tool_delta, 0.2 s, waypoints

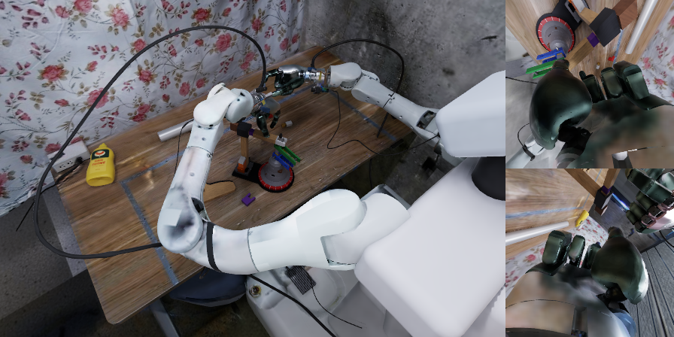R 54 700 839, -74 1 -67, 67 -3 -74, 35, tips 41 -134 244, 42 -180 244, 37 -138 147, 59 -137 142, 72 -143 123. L 53 747 698, 0 100 -1, 35 1 94, 32, tips -34 150 231, -32 192 229, -9 153 138, 12 156 132, 27 165 118. Camera 1002, 0 81 59, 100 0 0

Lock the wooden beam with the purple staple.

R500500500500500500502t500500500i500501500 L512482480498500497503t500501500i500499500r500500500
